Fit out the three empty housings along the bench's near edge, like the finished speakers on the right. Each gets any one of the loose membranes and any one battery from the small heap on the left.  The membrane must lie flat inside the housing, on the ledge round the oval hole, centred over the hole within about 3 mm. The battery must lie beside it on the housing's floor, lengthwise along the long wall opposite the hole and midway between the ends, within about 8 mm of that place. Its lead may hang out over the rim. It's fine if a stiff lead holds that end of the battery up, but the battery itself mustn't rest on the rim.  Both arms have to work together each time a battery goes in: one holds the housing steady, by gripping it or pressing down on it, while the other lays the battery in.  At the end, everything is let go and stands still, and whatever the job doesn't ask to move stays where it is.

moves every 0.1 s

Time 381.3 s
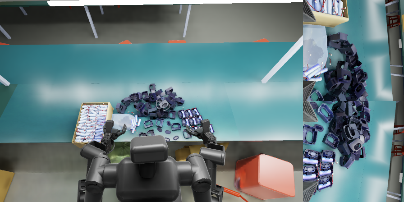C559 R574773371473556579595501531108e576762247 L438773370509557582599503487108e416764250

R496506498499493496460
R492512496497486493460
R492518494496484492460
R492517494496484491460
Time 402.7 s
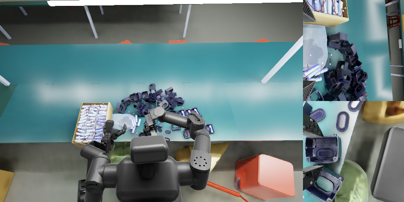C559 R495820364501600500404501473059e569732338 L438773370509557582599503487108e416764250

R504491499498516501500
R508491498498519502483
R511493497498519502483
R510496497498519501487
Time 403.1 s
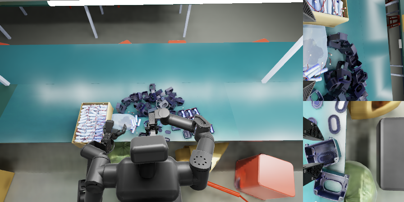C559 R498817364499600497400499500045e576735335 L438773370509557582599503487108e416764250

R507497497498519501495
R506498497498519502500
R507498497498519502500
R507498497498519501500
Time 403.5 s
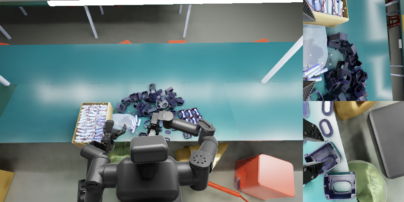C559 R501817363496600495404498528043e582738330 L438773370509557582599503487108e416764250

R507498497498519502500
R507498497498519502500
R509498497498519501500
R508497497498519501500
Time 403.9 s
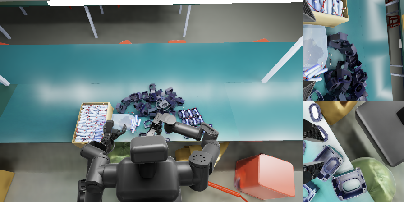C559 R504816362493600494416497554043e586741325 L438773370509557582599503487108e416764250

R509497497498519502500
R509498497498519502500
R510498497498519501500
R509498497498518501500
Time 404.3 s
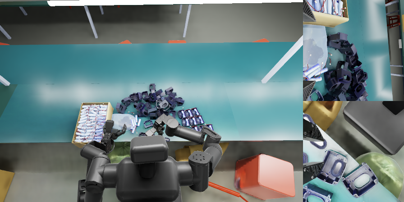C559 R508815361489599494434497575043e589744320 L438773370509557582599503487108e416764250

R509498497498518502500
R510498497498519502500
R510498498498519502500e506501494
R508498497498517501500e505500496
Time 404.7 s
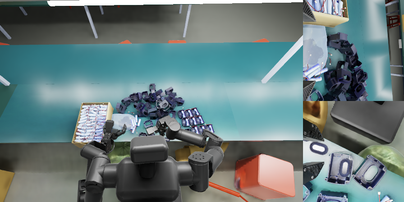C559 R512815361485599495458498591043e591745316 L438773370509557582599503487108e416764250

R508497498499514500500
R505498497499512501500
R505498498499511501500
R506498499499511501500
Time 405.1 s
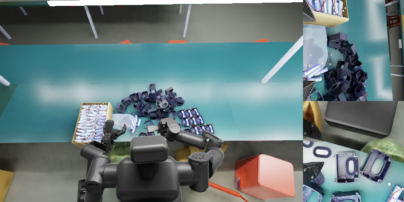C559 R514814360484599496475500597043e592747314 L438773370509557582599503487108e416764250

R505498499499512501500
R503498499499508501500
R500499499
hold
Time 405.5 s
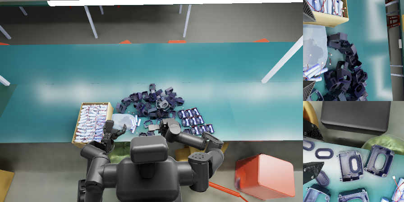C559 R516814359483598497484501599043e591748313 L438773370509557582599503487108e416764250

hold
hold
R500509501
R500519500
R500527498
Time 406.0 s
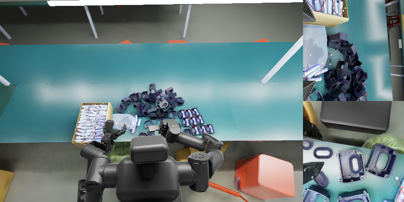C559 R516819360483598497484500599043e591749311 L438773370509557582599503487108e416764250

R500530498
R500525498
R500519498
R499511500
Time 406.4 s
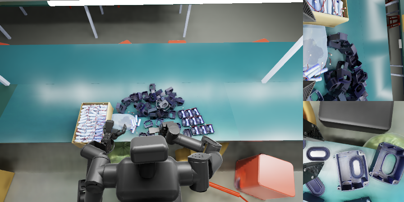C559 R516828359483598497484500599043e590752309 L438773370509557582599503487108e416764250

R500506500
R499502500500500500494
R499501500500500500494
R499501500500500500489
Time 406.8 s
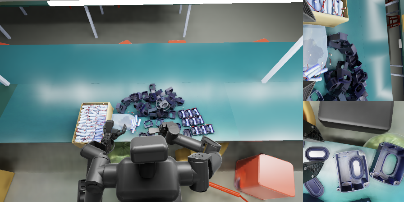C559 R516829359483598497484500599039e589752309 L438773370509557582599503487108e416764250

R500501500500500500489
R500501500500500500491
R501502500500500500494
R501502500
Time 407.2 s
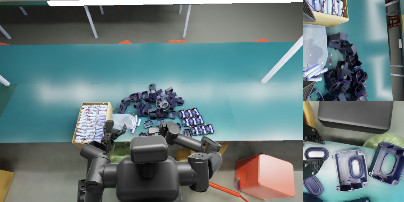C559 R515828360482598497483500599031e589752309 L438773370509557582599503487108e416764250

R501502499
R502502499
R502502499
R502500499
R502499499
R501484499
R500470500
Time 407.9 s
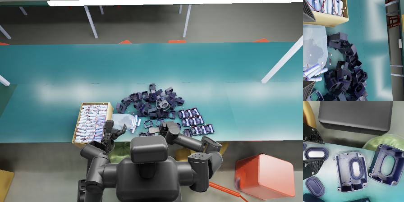C559 R516825359483598496484501599030e590751310 L438773370509557582599503487108e416764250

R490471503501495500500
R482479502501490500500
R479487500501484500500
R482492501501482500500
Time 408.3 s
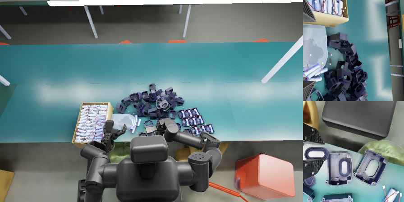C559 R509817359483598494467501595030e588748315 L438773370509557582599503487108e416764250

R484497500500482500500
R483497501500482500500
R481497501500482500500
R479497501501481500500
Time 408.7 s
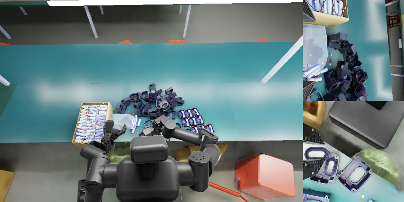C559 R502816358485598489443501582030e585746321 L438773370509557582599503487108e416764250

R479498500501481500500
R480498500500482499500
R480498501500482499500e483488520
R478498501501482500500e482487520
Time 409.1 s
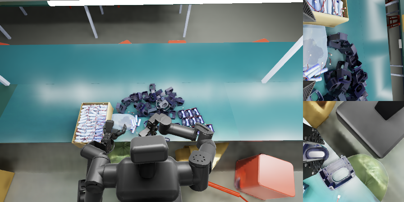C559 R493816357489598485423501564030e578743327 L438773370509557582599503487108e416764250

R480498503501481500500
R480498502501481500500
R482498502501482499500
R483499501500482499500
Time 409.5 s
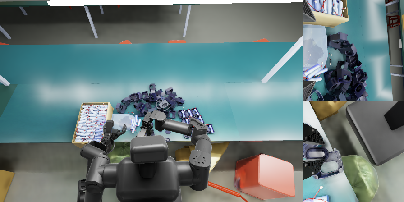C559 R485815357493598483409500540030e570739333 L438773370509557582599503487108e416764250

R490499502500490500500
R492499502501490500500
R491500500500486500500
R491499501500489500500e485488511
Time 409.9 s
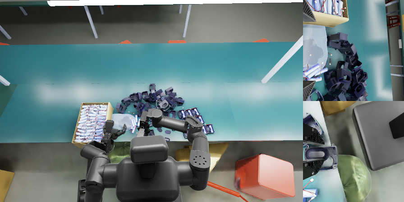C559 R481815357495598482403500524030e564737336 L438773370509557582599503487108e416764250

R494501503501496499500e490490508
R496503503
R494503500500498500500
R495503500
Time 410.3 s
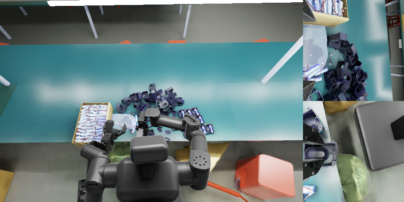C559 R479816358497598482402500521030e561735338 L438773370509557582599503487108e416764250

R494502501
R494502500501499500500
R496501500
hold
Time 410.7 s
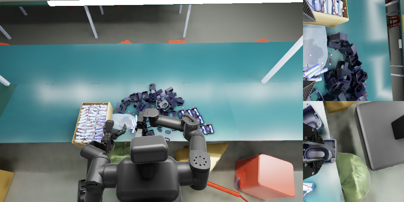C559 R477817358497598483402500520030e560735338 L438773370509557582599503487108e416764250

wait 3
R499503501
R499505500
R499506499
R498506498
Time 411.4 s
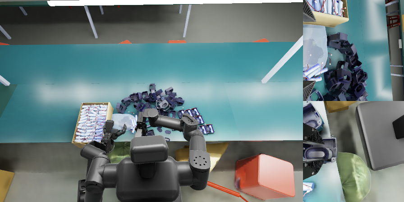C559 R477819358497599483402500520030e559736338 L438773370509557582599503487108e416764250

R498506498499499500500
R499504498
R500502499
hold
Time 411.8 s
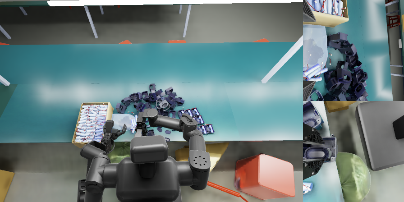C559 R476820358497598483402500519030e558736338 L438773370509557582599503487108e416764250

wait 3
R500500498
R500500498
hold
hold
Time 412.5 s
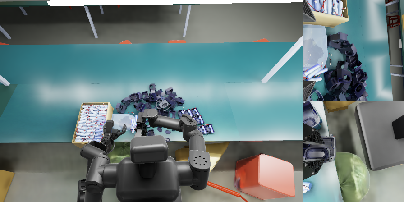C559 R476820357497598482402500519030e558736338 L438773370509557582599503487108e416764250

hold
hold
R502499500
R502499500
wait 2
